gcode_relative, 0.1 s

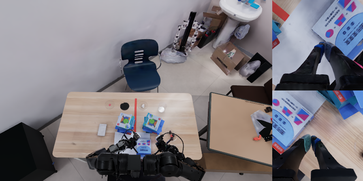R 185 -153 76, 41 44 -80, 65 -76 -9, 0. L 192 13 68, 26 -42 -87, -78 -62 6, 0. Camera -87 3 1370, 50 1 -86, 1 -100 0

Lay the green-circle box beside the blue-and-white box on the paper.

T1 G91 G1 X11.3 Y-5.6 Z19.2 A0.0 B-0.9 C-0.3 S0.0
T2 G91 G1 X18.0 Y-4.9 Z19.6 A-0.1 B1.4 C-0.9 S0.0
